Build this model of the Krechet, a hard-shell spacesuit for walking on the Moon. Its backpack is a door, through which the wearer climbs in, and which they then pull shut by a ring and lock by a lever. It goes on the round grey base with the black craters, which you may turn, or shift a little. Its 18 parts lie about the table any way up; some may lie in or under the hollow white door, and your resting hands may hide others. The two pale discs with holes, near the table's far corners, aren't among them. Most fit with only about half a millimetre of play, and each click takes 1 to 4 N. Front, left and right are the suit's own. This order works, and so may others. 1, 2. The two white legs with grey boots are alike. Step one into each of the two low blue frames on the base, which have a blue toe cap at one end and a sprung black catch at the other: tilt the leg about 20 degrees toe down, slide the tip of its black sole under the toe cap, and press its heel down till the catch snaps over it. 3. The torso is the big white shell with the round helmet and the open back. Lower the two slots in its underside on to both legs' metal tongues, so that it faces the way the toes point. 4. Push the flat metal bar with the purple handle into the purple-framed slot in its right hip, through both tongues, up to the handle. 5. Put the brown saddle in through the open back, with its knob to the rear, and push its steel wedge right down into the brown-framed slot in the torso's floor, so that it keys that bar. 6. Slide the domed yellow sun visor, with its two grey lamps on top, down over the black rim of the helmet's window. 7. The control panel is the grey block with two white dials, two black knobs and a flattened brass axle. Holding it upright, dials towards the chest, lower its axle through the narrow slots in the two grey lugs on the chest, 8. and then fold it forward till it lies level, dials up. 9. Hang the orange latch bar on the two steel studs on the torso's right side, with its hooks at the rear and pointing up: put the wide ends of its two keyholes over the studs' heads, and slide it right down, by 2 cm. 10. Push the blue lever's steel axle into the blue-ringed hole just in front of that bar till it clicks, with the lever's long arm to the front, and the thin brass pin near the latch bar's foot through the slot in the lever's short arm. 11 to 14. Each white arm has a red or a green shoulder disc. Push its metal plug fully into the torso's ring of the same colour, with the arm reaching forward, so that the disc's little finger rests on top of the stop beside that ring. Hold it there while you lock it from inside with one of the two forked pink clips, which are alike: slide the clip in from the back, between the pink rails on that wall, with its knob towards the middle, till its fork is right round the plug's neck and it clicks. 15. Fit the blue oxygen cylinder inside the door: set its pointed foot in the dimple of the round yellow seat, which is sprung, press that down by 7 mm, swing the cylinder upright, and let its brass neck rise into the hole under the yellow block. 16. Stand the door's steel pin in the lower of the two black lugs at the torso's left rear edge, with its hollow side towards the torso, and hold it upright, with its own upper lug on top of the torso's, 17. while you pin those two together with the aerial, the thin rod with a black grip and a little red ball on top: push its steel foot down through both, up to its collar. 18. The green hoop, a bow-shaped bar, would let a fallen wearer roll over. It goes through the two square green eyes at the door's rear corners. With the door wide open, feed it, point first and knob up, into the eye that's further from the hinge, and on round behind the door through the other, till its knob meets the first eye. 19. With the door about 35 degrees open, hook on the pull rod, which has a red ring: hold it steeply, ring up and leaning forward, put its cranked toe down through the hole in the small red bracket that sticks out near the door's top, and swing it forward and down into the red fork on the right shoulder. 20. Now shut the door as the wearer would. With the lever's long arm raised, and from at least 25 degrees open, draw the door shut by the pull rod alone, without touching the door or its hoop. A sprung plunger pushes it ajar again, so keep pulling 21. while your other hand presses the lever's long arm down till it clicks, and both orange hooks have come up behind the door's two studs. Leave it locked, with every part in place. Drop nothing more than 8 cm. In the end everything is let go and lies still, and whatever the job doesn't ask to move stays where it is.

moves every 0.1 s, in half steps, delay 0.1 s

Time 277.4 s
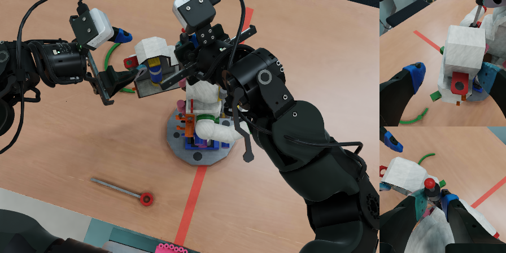C572 R497649336457566562583501556013e551638266 L478658337582545536540500408058e407637274

L497502518501504502500e506492519
L497502520500504500500e506488519
L496502514
L494502514501502502500
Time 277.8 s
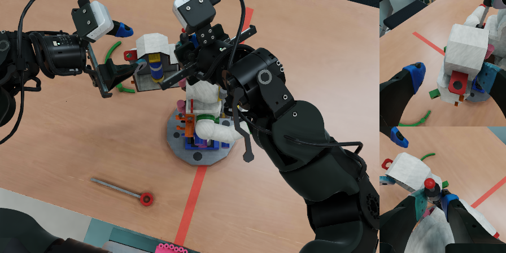C572 R497649336457566562583501556013e551638266 L478658340583545533537500407058e408637276

L496502516
L497502520501504502500
L501502516e506490519
L499502511e501488512
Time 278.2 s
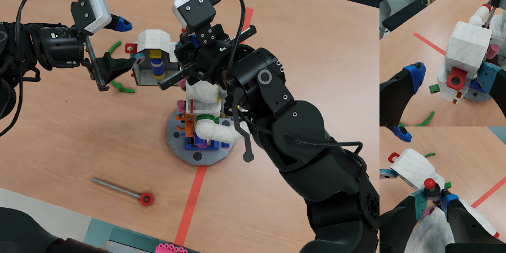C572 R497649336457566562583501556013e551638266 L478658342584545530534500406058e410636279

L495502506
L493502504
L495502504
L495502504
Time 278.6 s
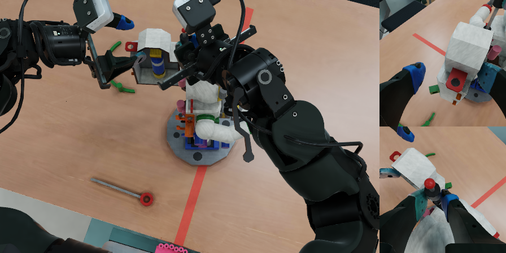C572 R497649336457566562583501556013e551638266 L478658343584545530534500406058e410635280

L495502504
L495502504
L496500501
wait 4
R500500500502500499514 L500500500
R500500500500500500514
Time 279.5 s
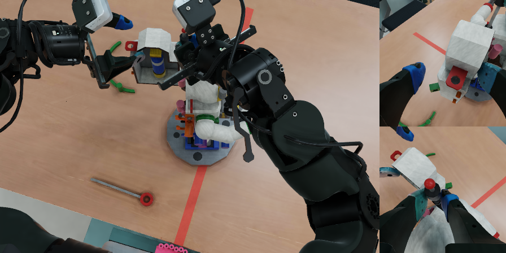C572 R497649336457567561583501556014e551638266 L478658343583546531534500406058e409634279

R513478480500500500511 L479492477
R526444467 L459484454
R543438469502502508500 L447502453501494502476
R555444480499506511500 L447526461499488502476e457438459
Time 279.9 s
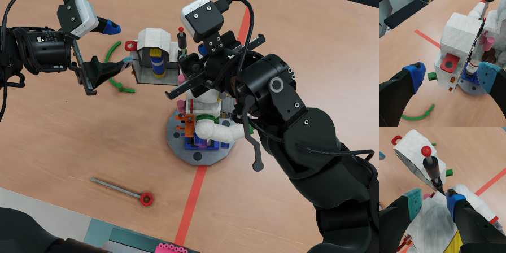C572 R502647329457570557583504556025e556637262 L470656338583545534537501407049e404629274

R591474477490512515500 L451584475495472504485e474462468
R618500468483516520500e563492430 L454628486493458506500
R633524457482520518500e560498407 L468654484488456503500
R628534452488518516500 L476650490490454501500
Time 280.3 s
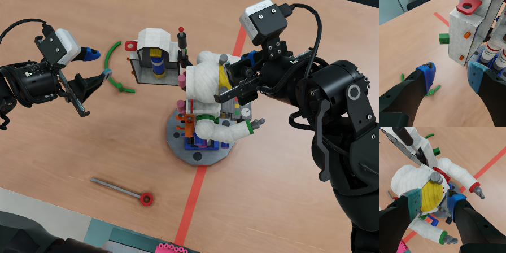C572 R523647322455572552586520547025e565635252 L461675337570547554561502420035e401628268

R585534463495512512500 L479650498492452500500
R552532478498508507500 L482650501492454500500
R515514494 L487650512492454500500
R505498503 L488648522494454502500
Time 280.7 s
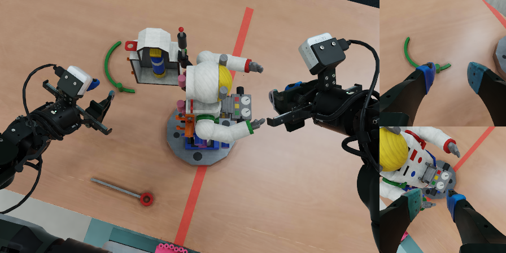C572 R535654315454573550587526541025e570636240 L456700338550550571581500442035e407642266

R500486506506502500500e493512504 L499602525496468501500e585572504
R498486507506500500500e491514505 L503560526496482501500e564542511
R494488508507500502500 L504518522499492498500
R497492505 L501504510
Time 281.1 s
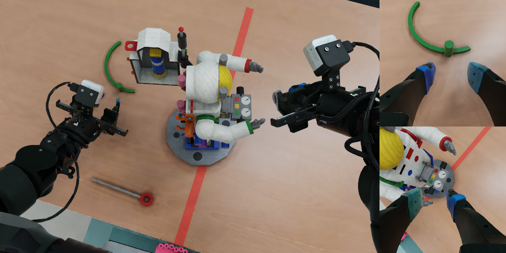C572 R536654316454572552588526540025e569637240 L455719343534553578592501460035e421655267

R499496502 L508500500
L508500498
L508500498
L508500498
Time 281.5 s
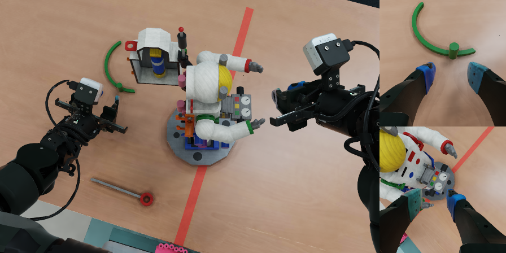C572 R536653316454572553588526541025e569637240 L455719343534553578591500460035e422655267

L508502498
L506502498
hold
hold
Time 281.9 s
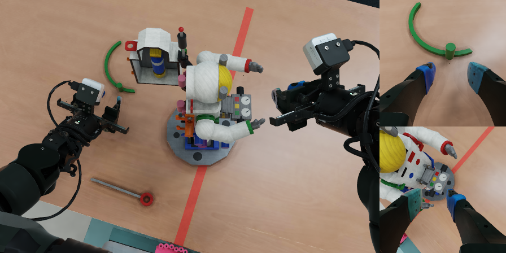C572 R536653316454572553588526541025e569637240 L456719343535553578591500459035e423656268

hold
L509510516
L517518530
L519520536
L514520533
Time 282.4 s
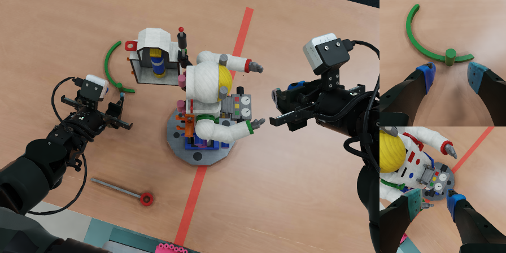C572 R536653316454572553588526541025e569637240 L458721347535552578591499459035e427656270

L505516524
L503510516
L500506506501500502466
L501504502501500502466
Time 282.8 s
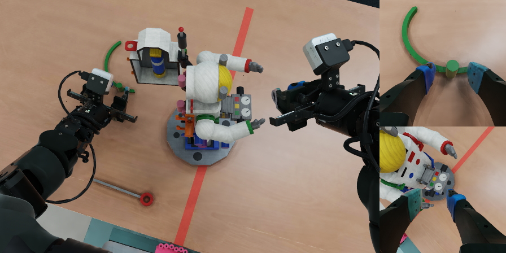C572 R536653316454572553588526541025e569637240 L459724351535552578592499460021e434657275

L500500500500500500480
L500500500500502500489
L500500500500502500489
L500500500499500502489
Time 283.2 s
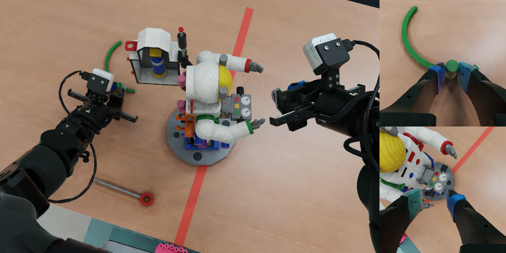C572 R536653316454572553588526541025e569637240 L459724351535552578591499459012e435657276

hold
hold
L496502499
L496502499
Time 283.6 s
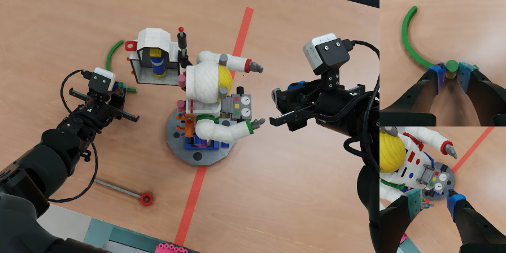C572 R536653316454572553588526541025e569637240 L460724351535552578591500459013e432656274

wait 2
L496466493
L495434485
L513402446503494497490
L537390412505488494490
L556386386502484493490
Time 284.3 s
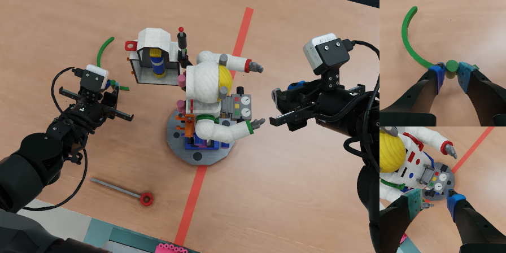C572 R536653316454572553588526541025e569637240 L458712346530553579593502463013e421654268

L566374378500482494490
L574362382502478493490
L579362387502478491490e550544385
L583372407500476487490
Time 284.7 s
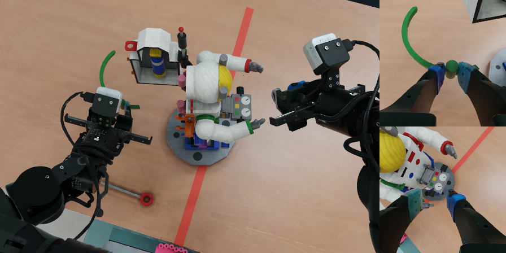C572 R536653316454572553588526541025e569637240 L471688323519551584597505475013e418654253

L567390428497472488490
L547426468499482490490
L536462494499492490490e573516472
L512488507e544508481
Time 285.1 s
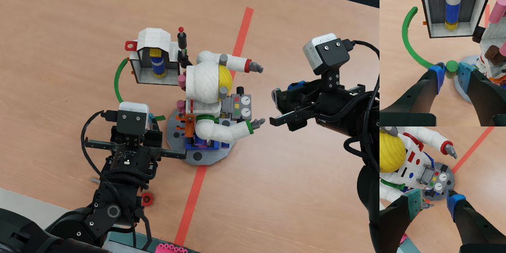C572 R536653316454572553588526541025e569637240 L481673315510551585599501487013e434662240

L505496503
hold
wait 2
L494500502500508500490
L489500505500516500490
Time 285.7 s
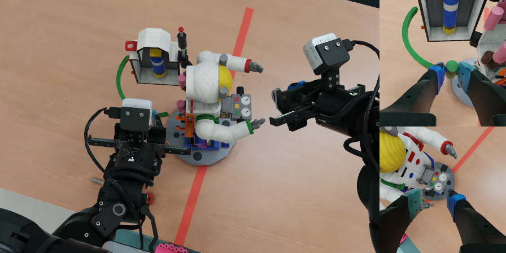C572 R536653316454572553588526541025e569637240 L482673315511552585599499487013e437663238

L485496506502512501490e490492480
L485494506504512501490e498492473
L488498503501514498490
L487496504502510499490
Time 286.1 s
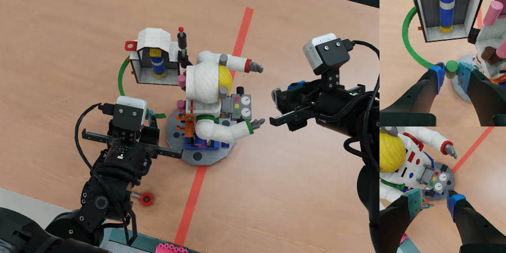C572 R536653316454572553588526541025e569637240 L480673315522552583597499475012e434661236

L491494505
L498496501
hold
hold
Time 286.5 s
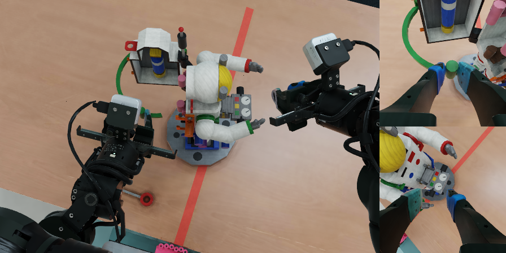C572 R536653316454572553588526541025e569637240 L479673316523552583597499474012e432661235

L499496502
hold
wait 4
L498500501500504500490
L496500501500508500490
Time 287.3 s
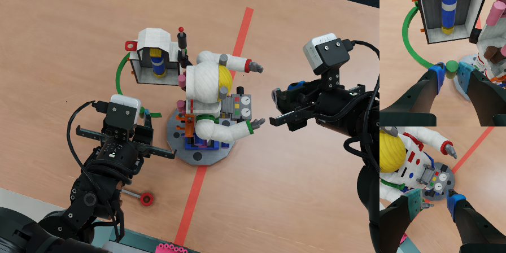C572 R536653316454572553588526541025e569637240 L479673316523551583596499473012e431660236

L492498502501508502490
L494500502501510502490
L494500502500510500490
L494500502500508500490e491494496
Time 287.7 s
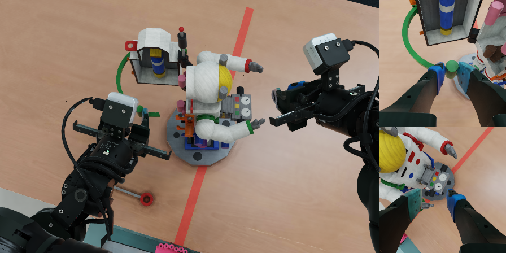C572 R536653316454572553588526541025e569637240 L478672316528551581594500467012e429659236

L494500502500508500490e493496496
L494500502500508500490
L494500502500508500490
L494500502500508500490
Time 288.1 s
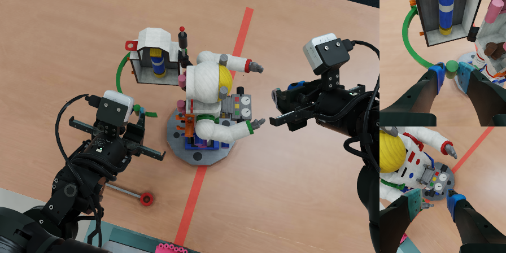C572 R536653316454572553588526541025e569637240 L477672317533551579592500461012e426658236

L496500501500508500490
L494502502500508500490
L494502502500508500490
L494504502501506502490
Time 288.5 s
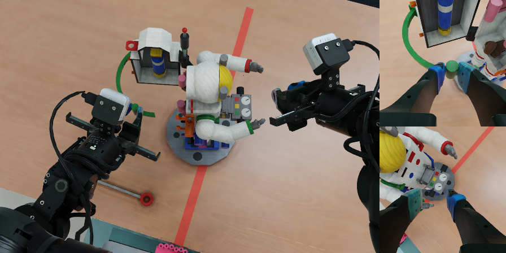C572 R536653316454572553588526541025e569637240 L476672317537551578590500457012e424657237

hold
hold
hold
hold
L495500504500510500490
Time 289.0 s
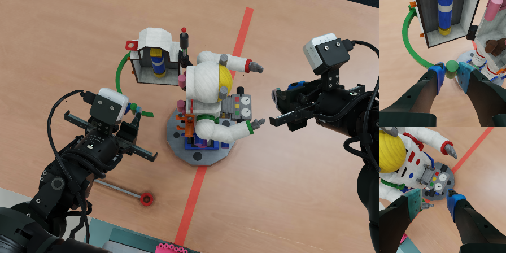C572 R536653316454572553588526541025e569637240 L475672317538551577589500455012e422656237

L492500507500518500490
L488502508501516502490
L490502507501514502490
L490500507501518502490
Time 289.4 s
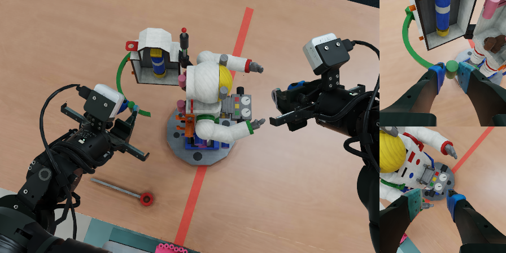C572 R536653316454572553588526541025e569637240 L474672318546551573584500446012e419655239

L492500507501516502490
L488500510501514502490
L490500509500518500490
L490500509500516500490
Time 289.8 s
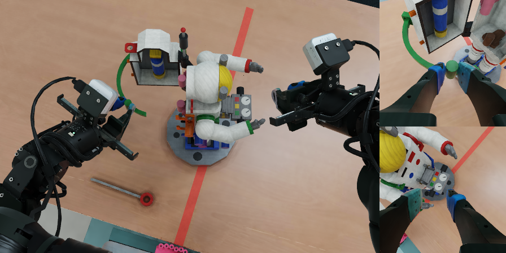C572 R536653316454572553588526541025e569637240 L473672319555551566577500436012e415652242

L491500511500514500490
L489500512500518500490
L491500511501514502490
L491500511501514502490
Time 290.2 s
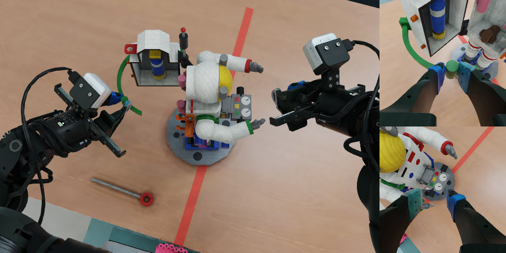C572 R536653316454572553588526541025e569637240 L471672321563551559568501427012e411649246

L491500513500518500490
L489500514500516500490
L489500514501516502490
L493502512500522500490
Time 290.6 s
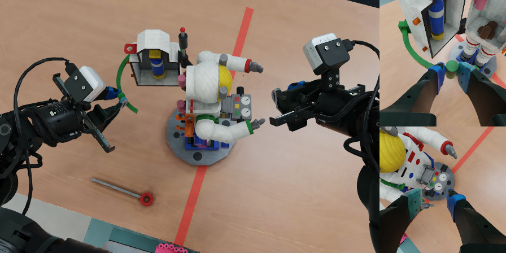C572 R536653316454572553588526541025e569637240 L470672323569551551559500420012e409647250

L492502515500524500490
L492502517500520500490e477468544
L495500512500514500490e476464538
L495502510499516502490
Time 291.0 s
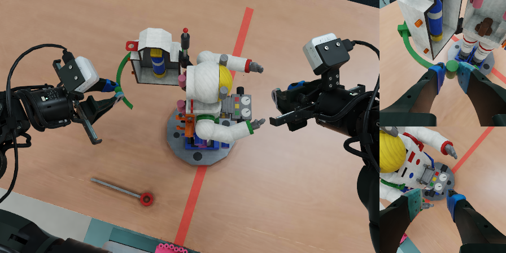C572 R536653316454572553588526541025e569637240 L468672326576551540546501411012e406643257

L495500512498520501490
L496500514500516500490
L494500514501514502490e487462541
L496500514500518500490e478428559
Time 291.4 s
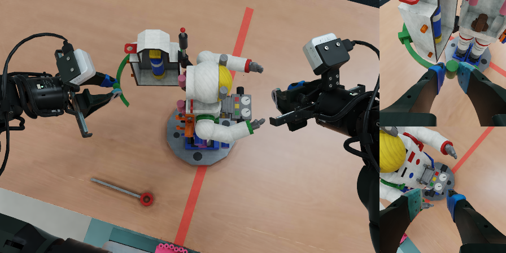C572 R536653316454572553588526541025e569637240 L468672327581550530534500406012e404639264

L491502513501516504490
L494504508501506502490
hold
hold
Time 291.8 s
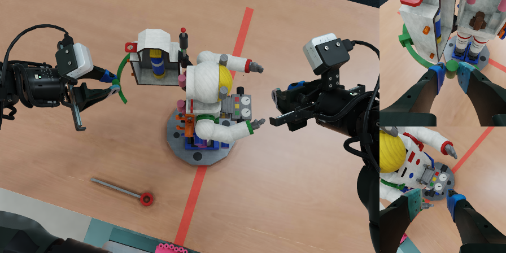C572 R536653316454572553588526541025e569637240 L467672329583551524528501404012e402631270

hold
hold
L500500500500500500514
L500500500500500500514
L472484491502498501511
